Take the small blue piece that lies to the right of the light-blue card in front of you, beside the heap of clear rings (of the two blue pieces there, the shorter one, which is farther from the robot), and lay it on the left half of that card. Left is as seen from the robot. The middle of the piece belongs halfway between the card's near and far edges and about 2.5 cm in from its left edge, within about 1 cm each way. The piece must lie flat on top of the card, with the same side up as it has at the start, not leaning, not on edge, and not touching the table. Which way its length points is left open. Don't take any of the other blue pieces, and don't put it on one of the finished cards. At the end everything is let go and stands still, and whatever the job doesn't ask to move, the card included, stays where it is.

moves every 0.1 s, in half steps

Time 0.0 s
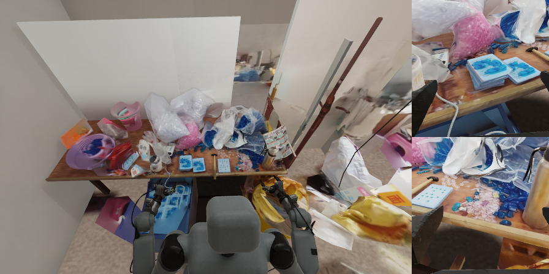C548 R596752390472527592595498530101e613761235 L435750386526525593596500473101e426763231

R488512523490496495491
R474524546479492490491
R465522559479488488482e616458593
R465524561477488488487e632420598
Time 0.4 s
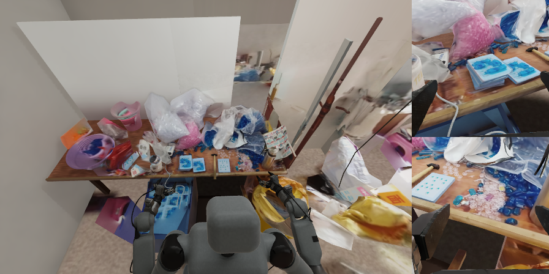C548 R591756399469541586593496535086e628755248 L435750386526525593596500473101e426763231

R475528542481490487491
R475528542481490487486
R472532552477490490488e601372610
R482526546481490487492
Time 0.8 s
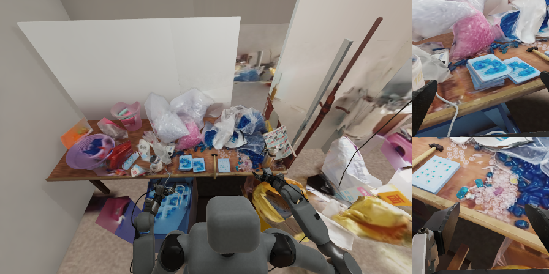C548 R585761408467555577590495543071e647735267 L435750386526525593596500473101e426763231

R483530543481492487486
R474532552477490488488
R484524545481492487491e522414605
R486526551479492486486e511410611
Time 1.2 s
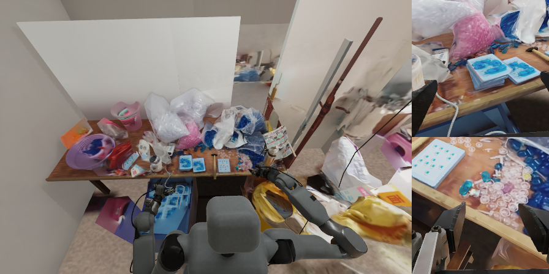C548 R579766416466566567587495549057e654720286 L435750386526525593596500473101e426763231

R483530560477492484488e498388633
R486530557477492484492e492386627
R490536571470490478486e474356655
R493544585466488473488e452324682
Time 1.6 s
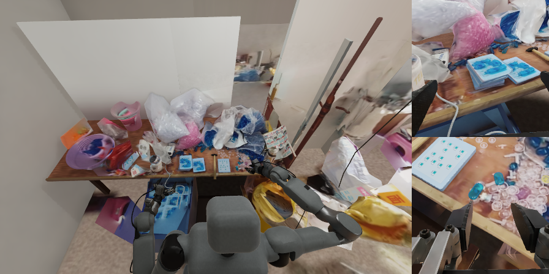C548 R571771420462572558584500555041e652712302 L435750386526525593596500473101e426763231

R507538584468490470492e445322671
R523538594465490463493e420302679
R540534599469492460494e401302672
R554524598473496460500e393322649
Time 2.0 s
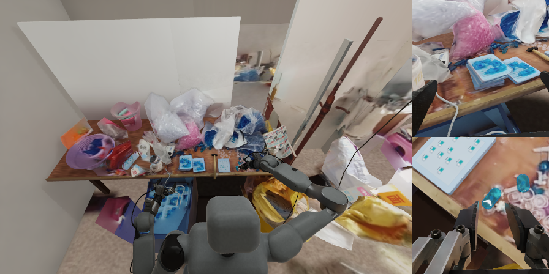C548 R561779427462582542578504562032e645698323 L435750386526525593596500473101e426763231

R564504579486500469500e415366593
R549496556494502480500
R514522521491500493500
R493522517492496495500
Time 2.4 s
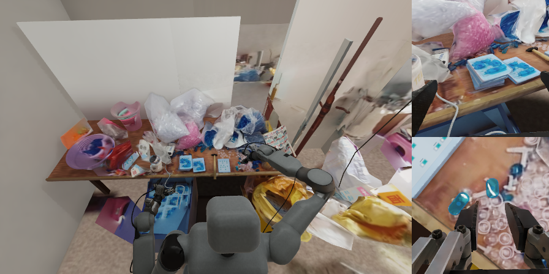C548 R567781438474591533577499564031e631680339 L435750386526525593596500473101e426763231

R499520514492498495500e453468536
R501516512494500494500e452460532
R507510513496498494500
R505510512496498496500
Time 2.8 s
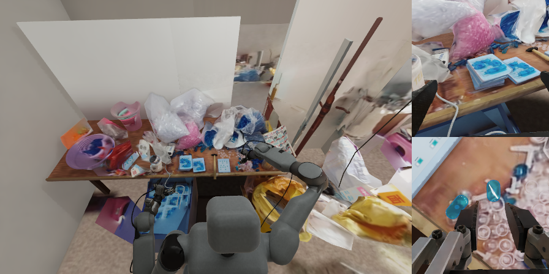C548 R566784440476593528576500565031e623675345 L435750386526525593596500473101e426763231

R501510512496500496500
R499514508494498496500e454472524
R500510506e463472517
R513500507
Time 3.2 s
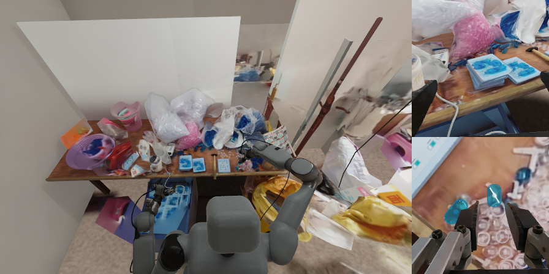C548 R565786441477594525575501566031e617673348 L435750386526525593596500473101e426763231

R510498503
hold
hold
hold
hold
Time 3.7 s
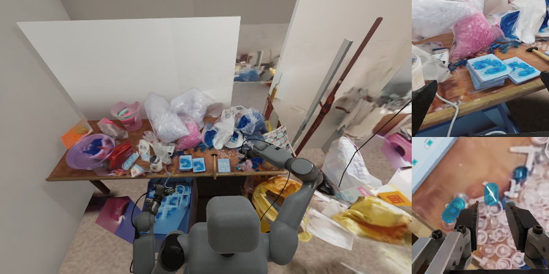C548 R566786442477594525575500566031e617673348 L435750386526525593596500473101e426763231

hold
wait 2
R496514504
R493524509
R489530507
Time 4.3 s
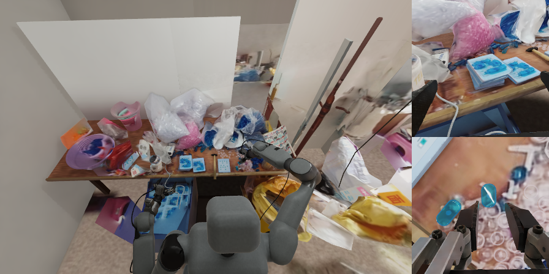C548 R566789443478594525575500566031e615673349 L435750386526525593596500473101e426763231

R490516505e467484515
R492512505e463476515
R502512506
R500516504
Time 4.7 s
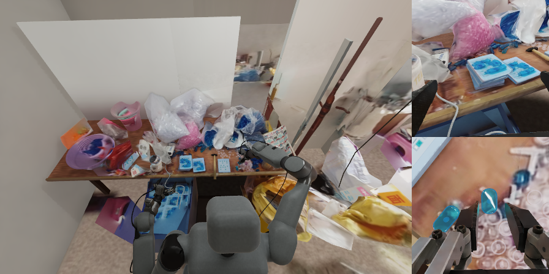C548 R565791444477594526575500566031e610671352 L435750386526525593596500473101e426763231

R494518502
R494514500e471486510
R494512500e465482511
R500510502
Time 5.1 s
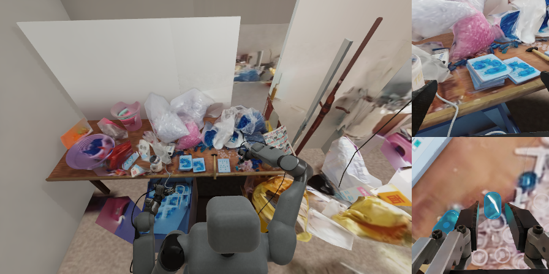C548 R564794444477594525575500566031e606670354 L435750386526525593596500473101e426763231

R502508502500502500495
R496504500500500500495
R496504498500500500494
R498504498500500500494
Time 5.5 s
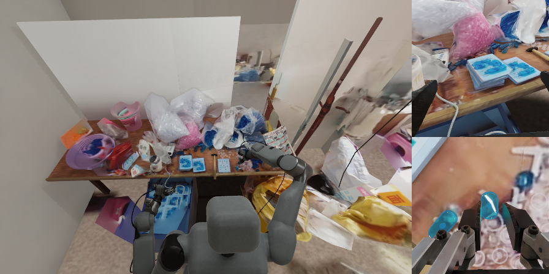C548 R565794445478594526575500566025e606671354 L435750386526525593596500473101e426763231

R496504498500500500494
R496504496500500500494
R496502496500500500494
R496502498500500500494
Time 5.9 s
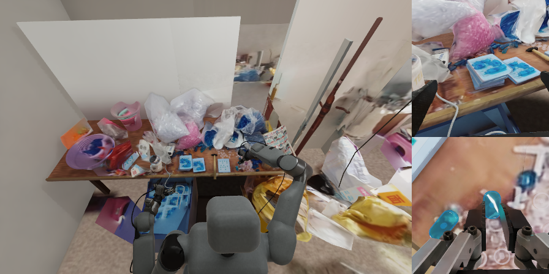C548 R564795444478594526576500566018e606671354 L435750386526525593596500473101e426763231

R498500500500500500494
R498500500500500500494
R500500500500500500495
R500500500500500500495
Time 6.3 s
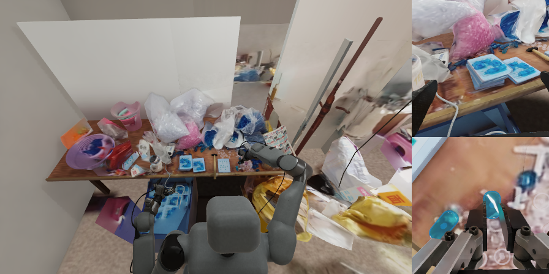C548 R564795444478594526576500566017e606671354 L435750386526525593596500473101e426763231

R500500500500500500507
hold
hold
hold
R492482499
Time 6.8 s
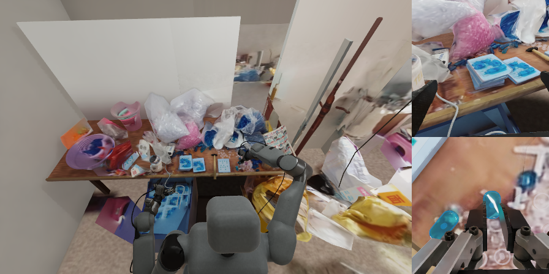C548 R564794444478594526576500565017e606670354 L435750386526525593596500473101e426763231

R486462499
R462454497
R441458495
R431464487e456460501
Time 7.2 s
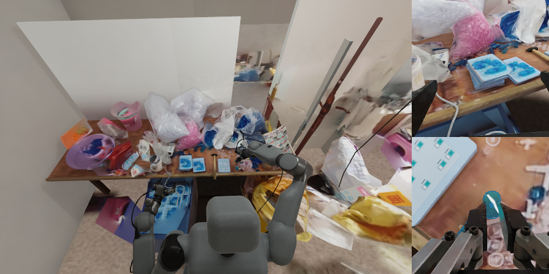C548 R555787443477594526576500565017e603666353 L435750386526525593596500473101e426763231

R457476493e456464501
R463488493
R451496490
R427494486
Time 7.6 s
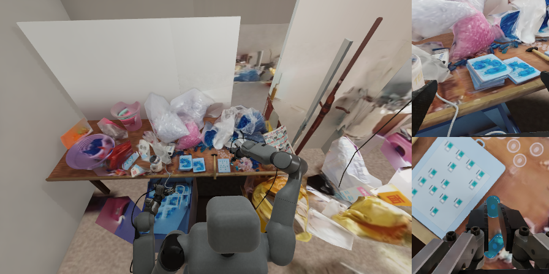C548 R545785442478594526576500565014e595661354 L435750386526525593596500473101e426763231

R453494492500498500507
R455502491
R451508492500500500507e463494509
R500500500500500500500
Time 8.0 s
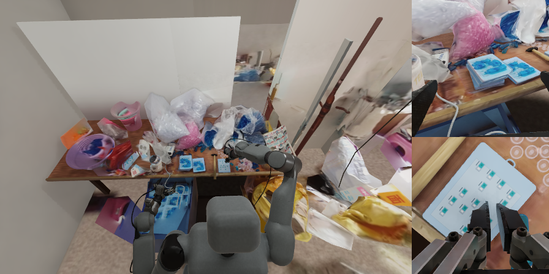C548 R535785440477594525575501566012e590661355 L435750386526525593596500473101e426763231

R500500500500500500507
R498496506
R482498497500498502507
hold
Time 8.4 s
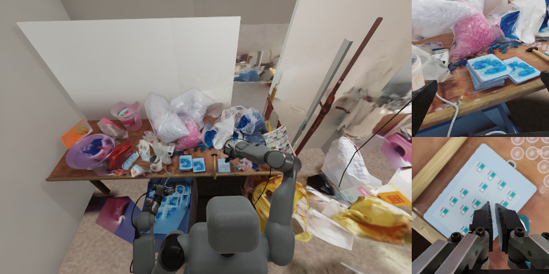C548 R535784440477594526575501566009e589660355 L435750386526525593596500473101e426763231

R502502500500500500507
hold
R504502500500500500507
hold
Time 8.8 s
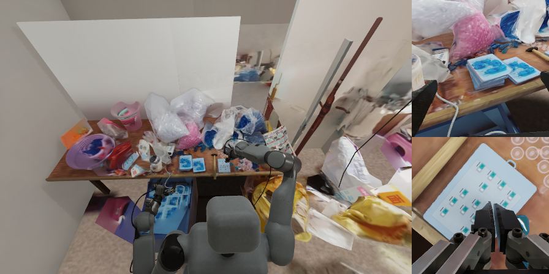C548 R535785440476594526575501566006e590660355 L435750386526525593596500473101e426763231

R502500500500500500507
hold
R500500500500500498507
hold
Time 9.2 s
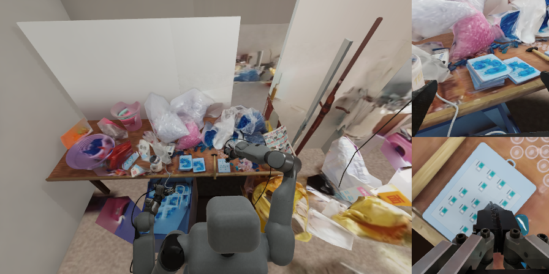C548 R535785440477594526575501566003e590660355 L435750386526525593596500473101e426763231

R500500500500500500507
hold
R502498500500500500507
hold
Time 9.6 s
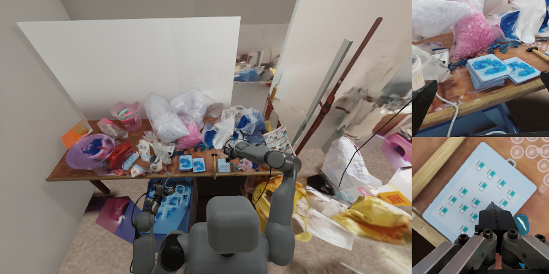C548 R535785440477594526575501566000e590660355 L435750386526525593596500473101e426763231

R500500500500500500507
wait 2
R526498498500496500523
R546496496500492500523
R552496500500494498518
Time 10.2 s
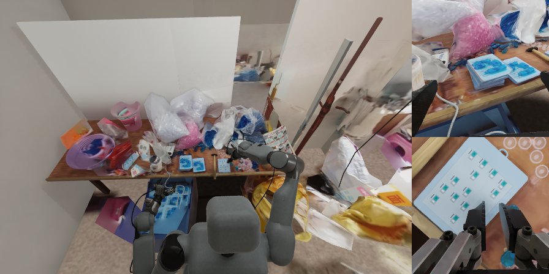C548 R541785439476594525573501569020e592660354 L435750386526525593596500473101e426763231

R532496499500496500505
R524498502502498500508
R526502504502498500508e500494498
R522504500500496500506e494494498
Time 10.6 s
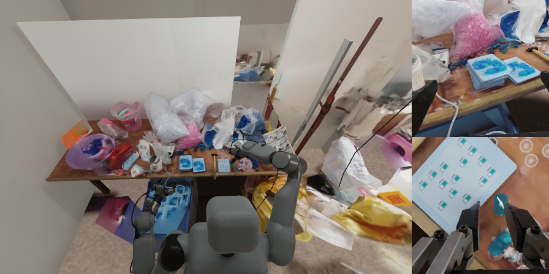C548 R546785439475594524571501570029e594659353 L435750386526525593596500473101e426763231

R520504500
R516500505
R514500505500498500500
R516500505
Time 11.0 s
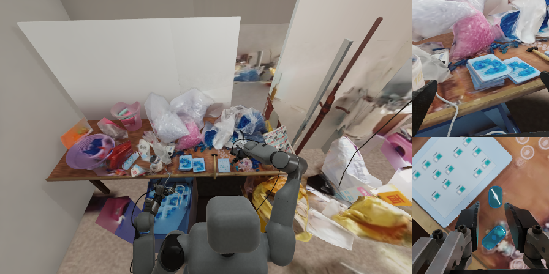C548 R549785439475594523570500572030e594659353 L435750386526525593596500473101e426763231

R516502505502498500500
R512502501
R504502500
hold
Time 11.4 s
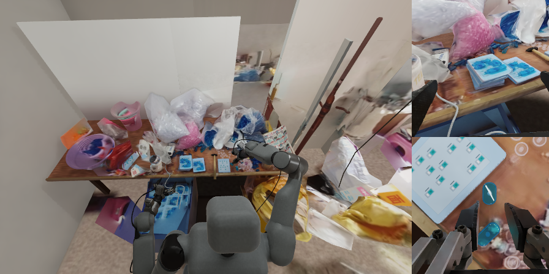C548 R551785439475594524569500572030e595659353 L435750386526525593596500473101e426763231

hold
R496514504
R492526507
R491530507
R491516507
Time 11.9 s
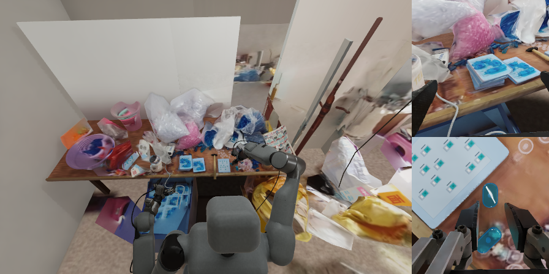C548 R550790440476594524569500572030e594662355 L435750386526525593596500473101e426763231

R492512507
R492512507
R492516505
R492514507
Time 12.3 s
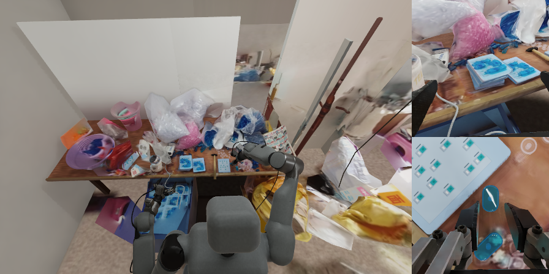C548 R550793441476594524569500572030e593664356 L435750386526525593596500473101e426763231

R492510507
R492508505
R492510505
R494508504500500500495
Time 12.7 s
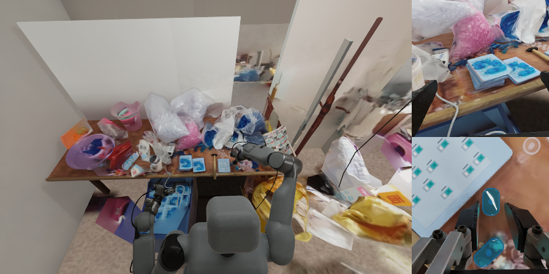C548 R549794441476594524569500572030e593665357 L435750386526525593596500473101e426763231

R496502502500500500495
R496498502500500502494
R496498502500500502494
R498498502500500500494
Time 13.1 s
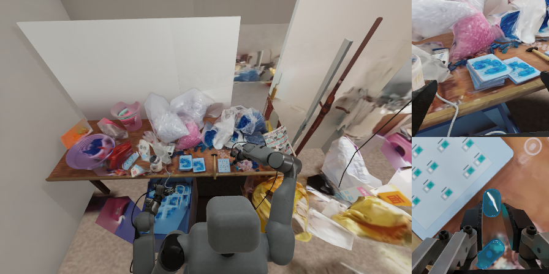C548 R549795441475594524569500572022e593666357 L435750386526525593596500473101e426763231

R498500502500500500494
R498500502500500500494
R498500500500500500494
R498500500500500500494
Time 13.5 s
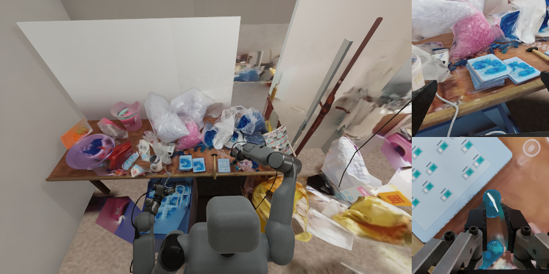C548 R549795442475594524569500572017e593666357 L435750386526525593596500473101e426763231

R498500500500500500494
R500500500500500500495
R500500500500500500507
hold
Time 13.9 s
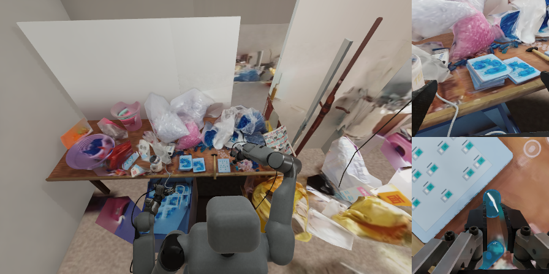C548 R548795442475594524569500572017e592666357 L435750386526525593596500473101e426763231

hold
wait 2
R500482498
R500466498
R484454499
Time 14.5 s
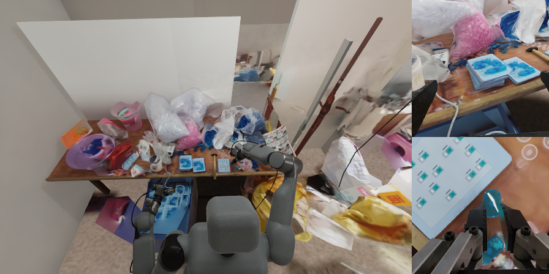C548 R548791441476594524569500572017e592663356 L435750386526525593596500473101e426763231

R472456496
R447468490
R433478489
R451488488
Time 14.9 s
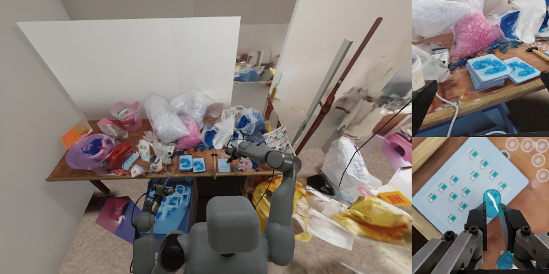C548 R538785440475594524569500572017e589660355 L435750386526525593596500473101e426763231

R459500491
R461508493
R453510490
R469510492e496510506
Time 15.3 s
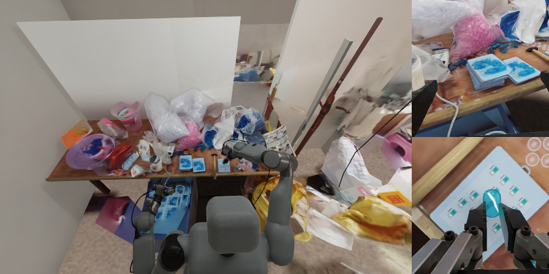C548 R530786439476594524569500572017e585660357 L435750386526525593596500473101e426763231

R479512494e503514508
R486516495
R488516497
R488514497
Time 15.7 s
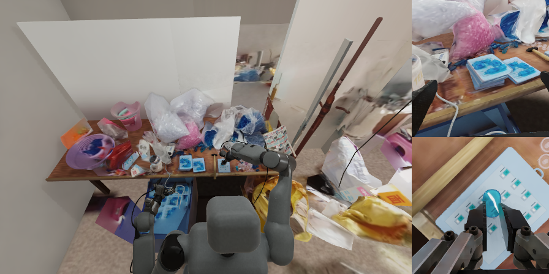C548 R528789438476594523569500572017e585662358 L435750386526525593596500473101e426763231

R488510499
R492508501
R494510500
R496512502
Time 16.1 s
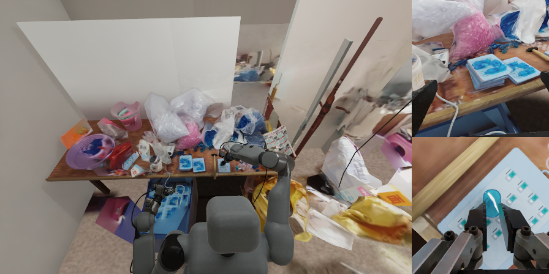C548 R526791438476594523569500572017e584664359 L435750386526525593596500473101e426763231

R498508500
hold
hold
hold
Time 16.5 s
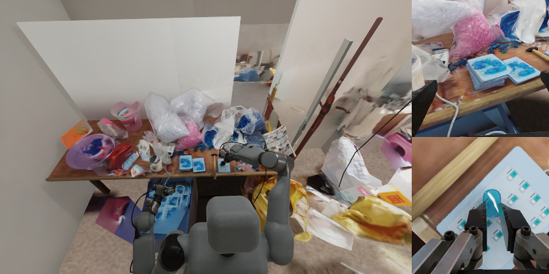C548 R526792438476594524569500572017e584664359 L435750386526525593596500473101e426763231

R498498502500500500514
R500498500500500500514
R500500500500500500510
hold
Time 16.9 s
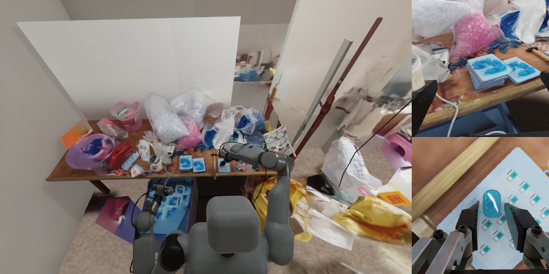C548 R526792438476594524569500572029e584664359 L435750386526525593596500473101e426763231

hold
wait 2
R504486498
R508474493
R513450489
